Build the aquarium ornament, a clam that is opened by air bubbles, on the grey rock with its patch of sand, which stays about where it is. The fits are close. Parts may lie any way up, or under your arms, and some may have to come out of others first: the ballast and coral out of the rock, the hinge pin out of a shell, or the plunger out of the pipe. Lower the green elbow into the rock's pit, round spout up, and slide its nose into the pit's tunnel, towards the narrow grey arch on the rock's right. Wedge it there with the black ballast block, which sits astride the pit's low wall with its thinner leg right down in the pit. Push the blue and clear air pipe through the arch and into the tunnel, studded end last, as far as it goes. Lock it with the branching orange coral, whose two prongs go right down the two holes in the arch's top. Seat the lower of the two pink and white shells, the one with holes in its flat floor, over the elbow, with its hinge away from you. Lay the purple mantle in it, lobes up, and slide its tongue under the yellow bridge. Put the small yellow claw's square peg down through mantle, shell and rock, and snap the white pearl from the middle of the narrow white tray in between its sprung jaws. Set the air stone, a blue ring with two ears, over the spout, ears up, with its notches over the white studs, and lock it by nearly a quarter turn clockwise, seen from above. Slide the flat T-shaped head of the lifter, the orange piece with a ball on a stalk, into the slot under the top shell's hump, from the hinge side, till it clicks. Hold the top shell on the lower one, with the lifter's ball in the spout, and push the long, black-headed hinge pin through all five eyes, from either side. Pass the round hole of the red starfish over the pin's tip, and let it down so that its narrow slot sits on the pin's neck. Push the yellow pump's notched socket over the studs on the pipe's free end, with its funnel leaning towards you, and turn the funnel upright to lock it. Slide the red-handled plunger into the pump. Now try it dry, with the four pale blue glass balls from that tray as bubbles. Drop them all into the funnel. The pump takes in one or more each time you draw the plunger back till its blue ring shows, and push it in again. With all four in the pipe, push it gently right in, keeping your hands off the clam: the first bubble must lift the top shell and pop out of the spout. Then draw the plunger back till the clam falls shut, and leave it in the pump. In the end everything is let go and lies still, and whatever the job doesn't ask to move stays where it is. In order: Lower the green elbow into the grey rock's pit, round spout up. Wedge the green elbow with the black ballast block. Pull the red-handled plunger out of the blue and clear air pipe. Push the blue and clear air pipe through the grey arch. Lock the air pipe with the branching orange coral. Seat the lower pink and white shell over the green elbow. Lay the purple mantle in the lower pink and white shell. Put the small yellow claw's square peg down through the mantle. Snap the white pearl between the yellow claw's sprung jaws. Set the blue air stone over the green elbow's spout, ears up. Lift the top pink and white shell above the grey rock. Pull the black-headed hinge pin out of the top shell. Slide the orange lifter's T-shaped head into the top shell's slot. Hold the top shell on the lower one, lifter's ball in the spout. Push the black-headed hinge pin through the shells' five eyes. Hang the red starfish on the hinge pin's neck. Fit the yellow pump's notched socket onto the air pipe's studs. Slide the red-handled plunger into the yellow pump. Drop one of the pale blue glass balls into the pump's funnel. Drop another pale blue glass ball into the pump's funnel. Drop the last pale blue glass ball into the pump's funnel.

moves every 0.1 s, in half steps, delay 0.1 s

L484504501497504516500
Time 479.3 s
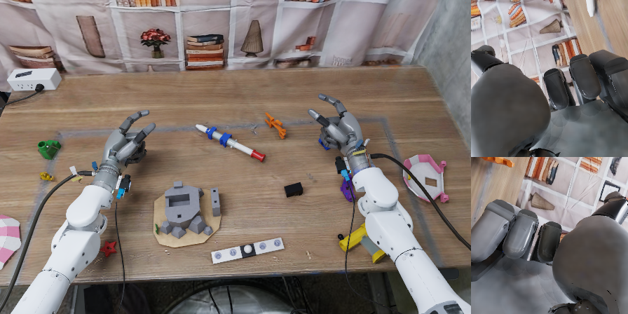C555 R554676413411491544463459417095e593656270 L447680401589488543468550581094e412657259

L466508501493510532500
L451504504495512538494
L457502504495512538494
L462506503493512538494
L462504501493512538500
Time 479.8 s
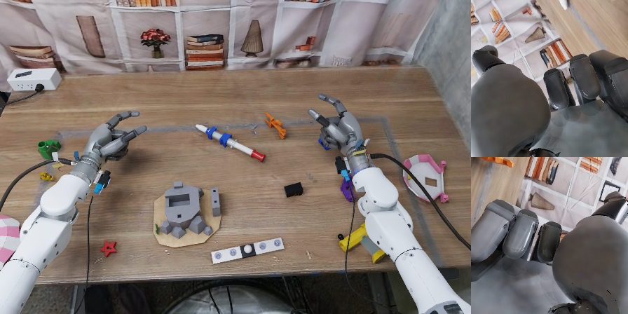C555 R554676413411491544463459417095e593656270 L437683401592518534461544581086e403650261

L460504503495512538500
L460504503495512536500
L460506503493512538494
L456510502493512538494
L459506505493512538495
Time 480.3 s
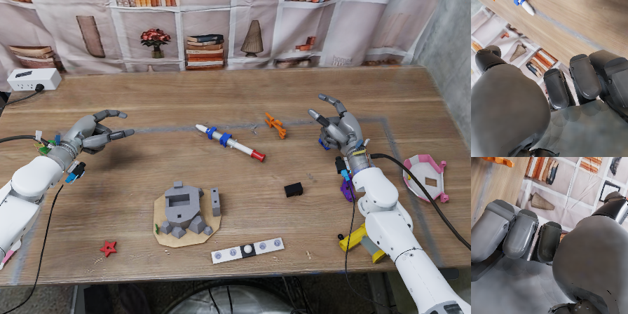C555 R554676413411491544463459417095e593656270 L428685401585547524457536583080e395641264

L457508504493510538500
L458506502493510538500
L462504503493512536500
L462504503493512536494
L457508504493512538494
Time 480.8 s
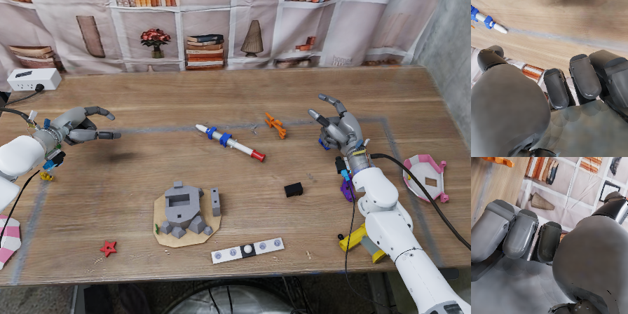C555 R554676413411491544463459417095e593656270 L417687401564576511455525586072e390632269

L455508504493512538495
L457508504493512536500
L456508502493510538500
L458508502493510538500
L460506503493512536494
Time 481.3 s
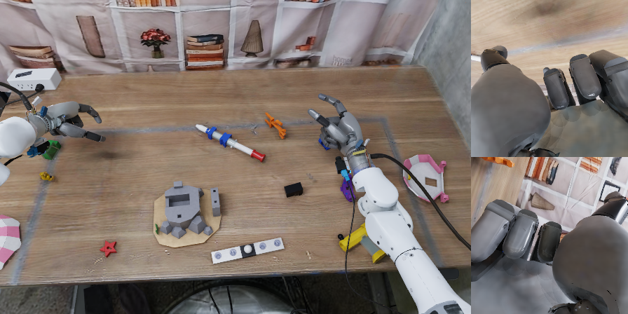C555 R554676413411491544463459417095e593656270 L406690402538592501457517589066e389626274

L462506503493512536494
L458508502493512538495
L460508503493512538500
L462510503493510536495
L464510501493512536500
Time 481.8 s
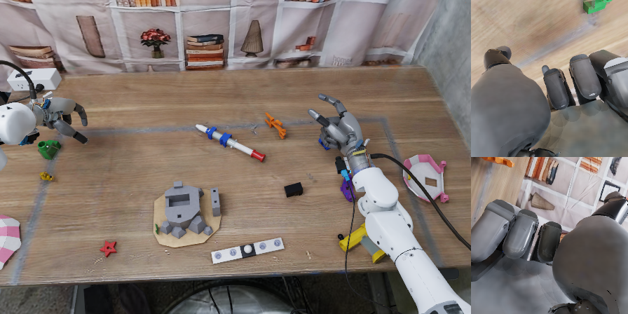C555 R554676413411491544463459417095e593656270 L395692403505600493462508592056e389621279

L462512501493512536500
L462510501493512536500
L462512501491512535500
L462512501491512537500
L462512501493510538500
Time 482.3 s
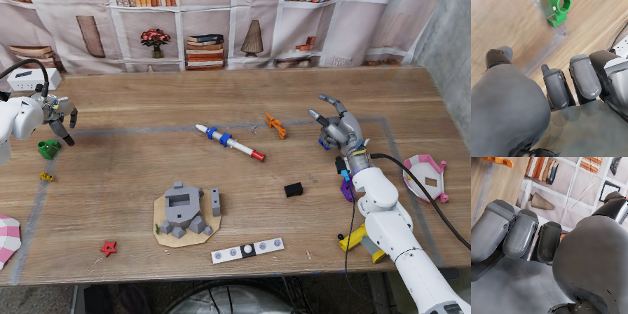C555 R554676413411491544463459417095e593656270 L383694403468594488471502596053e391619284

L464512499493510536500
L480510498494506520500
L480508498494506518500
L472508500496508524500
L476510498494506524500
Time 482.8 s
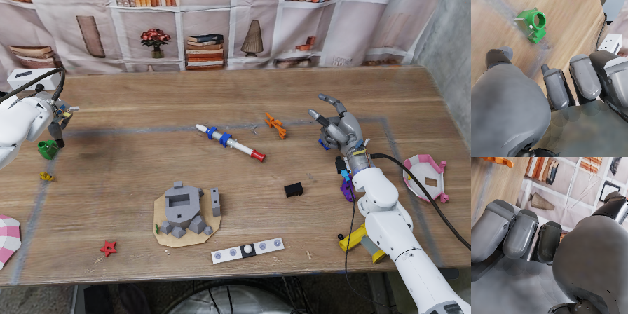C555 R554676413411491544463459417095e593656270 L377696404448584488477500597053e393618287

L488508497495504512500
L490506501497504510500
L484504501499504512500
L486506499497504512500
L488506499497504512500
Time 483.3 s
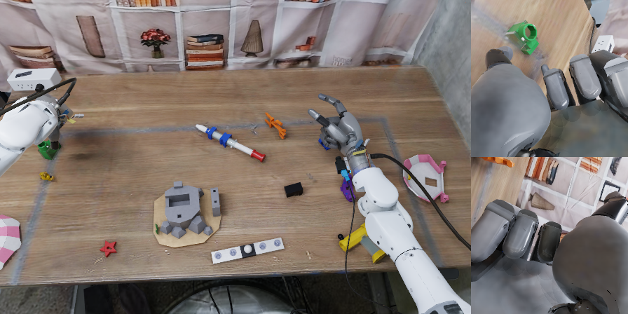C555 R554676413411491544463459417095e593656270 L373697403437576488481500598053e394619288

L486504501497504514500
L488506499497502512500
L494504497497500506500
L498502498
hold
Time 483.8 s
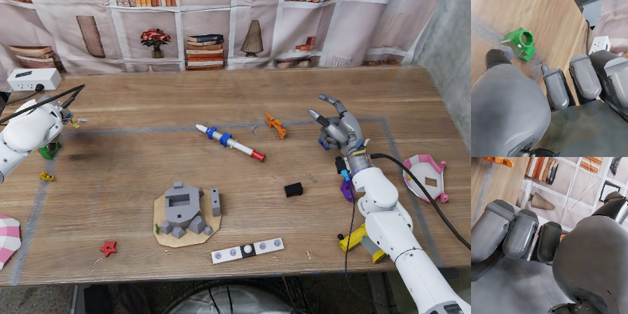C555 R554676413411491544463459417095e593656270 L371698404430571488483500599053e395619289

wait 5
L486514497
L476524494500498500500
L477526490
L483522492
L486518495
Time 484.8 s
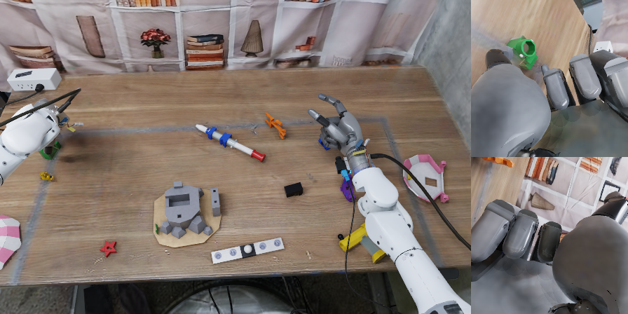C555 R554676413411491544463459417095e593656270 L367701403430571487482501598053e396620289

L486518495
L490516495
L492512495
L492512497
L490514497
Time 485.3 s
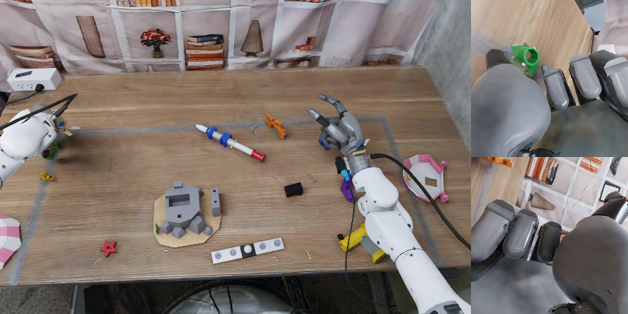C555 R554676413411491544463459417095e593656270 L363704402430571487482500598053e396621290

L492514495
L496508496500498500463
L500504498500500500463
L502502500500500500489
L502502500500500500494
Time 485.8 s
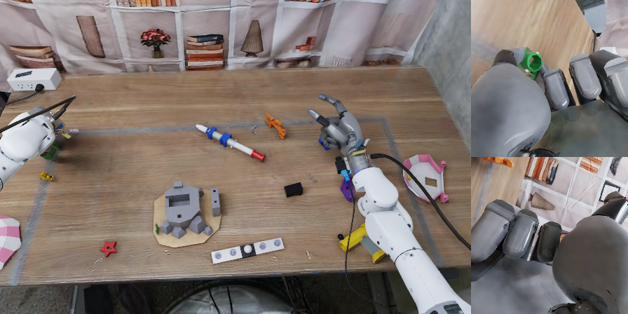C555 R554676413411491544463459417095e593656270 L362706401430570487481500598023e396621289

L502502500500500500494
L502502500500500500494
L500502500500500500504
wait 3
R495504492501494486500 L510478495500504500500
R490508481502488472500 L521456490500508500500
R490508479503486470500 L539446487504516500500
R486510479500486474500 L556450485506522501500
R487508483500488480500 L554466482504520500500
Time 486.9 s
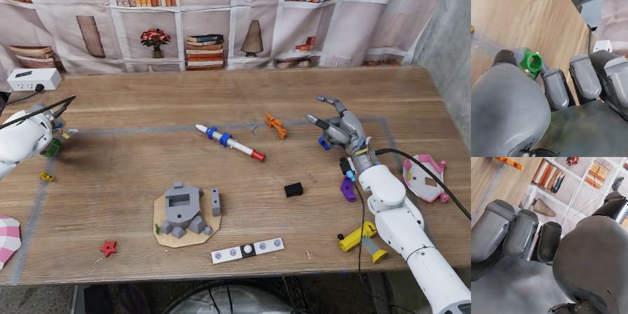C555 R552678409407508537463467413095e599652270 L369698398429570494491499600023e390618283

R489506485502490480500 L556470481502520500500
R489508485502490478500 L560470477504522500500
R489508483502490478500 L566470476504524502500
R489508483500490478500 L568472474504526502500
R487508483500488478500 L570472474504526500500
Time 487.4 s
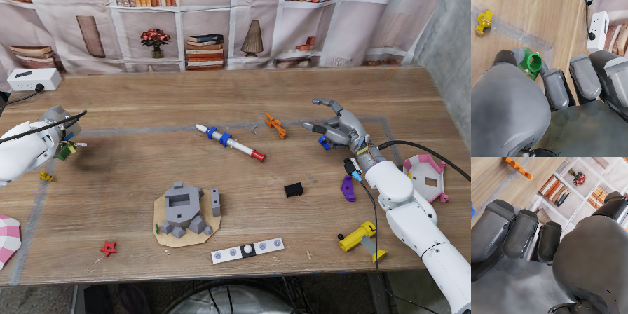C555 R550679406407523530465475410095e604649270 L382694392428569507508498600023e383615273

R487506483502488478500 L568474474504526500500
R487506483502490478500 L570478474504526500500
R489504485502490478500 L571480472504526500500
R489506485502488478500 L569480472504526502500
R487508483502488478500 L569480472504526502500
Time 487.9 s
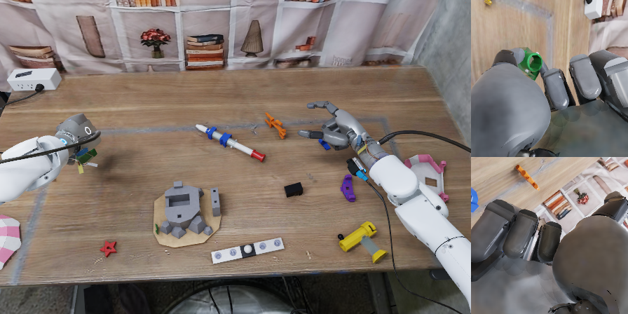C555 R548681402411541522469483406095e609644270 L398689385431568524529496595023e379611265

R487504485502490478500 L571482472504526500500
R487502485502490478500 L566484474504526500500
R487502485502488478500 L566486474502526502500
R487504485502488478500 L569488472502526502500
R489504485502490478500 L568488474504526500500
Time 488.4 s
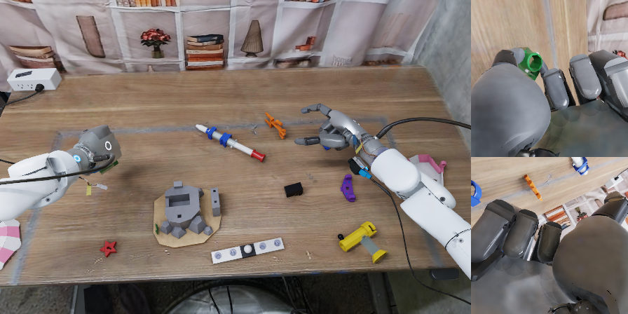C555 R546682398420558515475490404095e613638270 L415687378437567541550495586023e377608260

R489504485502490478500 L567492472504524500500
R487504483502488478500 L567494470504524502500
R487504485500488478500 L569496470504526500500
R487504485500490478500 L569498470502526500500
R487502485502490478500 L567502470502526502500e501514490
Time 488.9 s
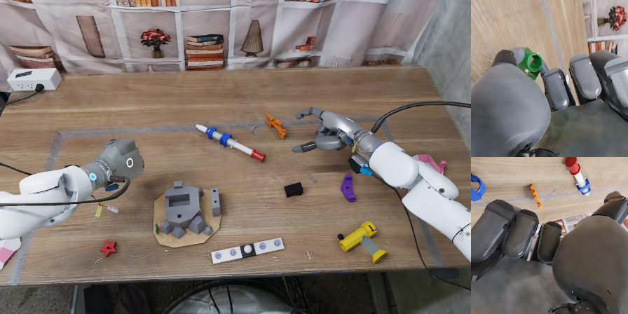C555 R544684395432573508483495402095e616633272 L431686371447564555568493573023e377608258

R487502483502488478500 L569502470502526500500e503518492
R487504485502488478500 L569502472504524500500
R489502485502490478500 L566502474504524500500
R489502485502490480500 L567504472502524500500
R491500491501494488500 L544502482502516500500
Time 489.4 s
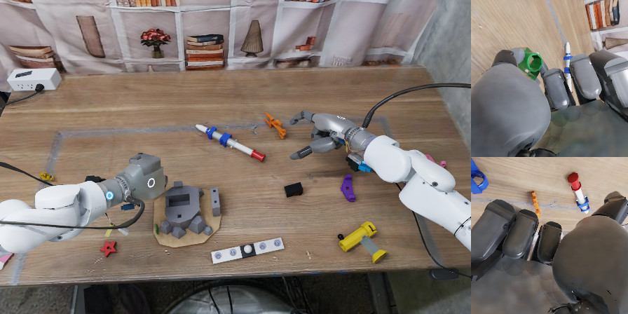C555 R542685391447585504491499400095e618629273 L447688364460562567582493556023e377611257

R494500496 L535504485502512500500
L533506487502512500500
L535508485500512500500
L527506486500510500500
L523502490502508500500
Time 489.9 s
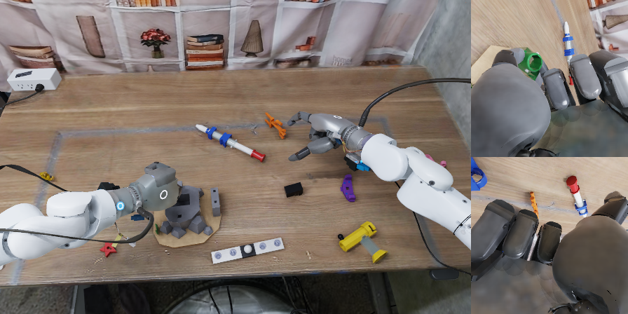C555 R541685390450586503493500400095e618628274 L455690360467562571588493547023e378613258

L521502492502506500500e504516496
L519502492500506500500e504516496
L516498495500506498500
L514496499502506498500
Re496510496 L512498499
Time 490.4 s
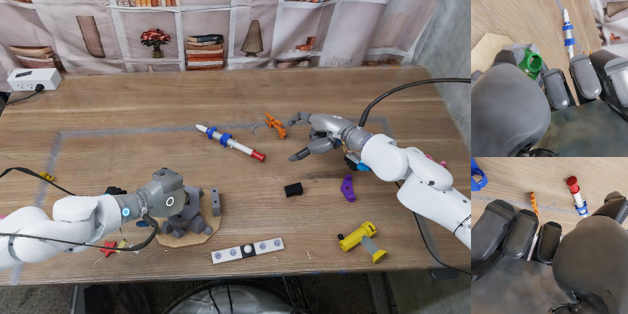C555 R541685390450587503493500400095e618629274 L460691357471562573591493542023e379616257

Re496510496 L506498501
L502496502
R502498504 L500496502
L500496502
L500496502
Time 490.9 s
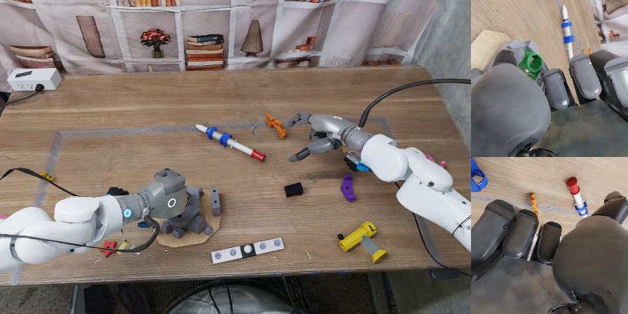C555 R541686390450587503493500400095e618629273 L461692357472561574591492541023e379616258

L500496502
L500496502
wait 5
L504500502
L508502503502500498500
L508502501
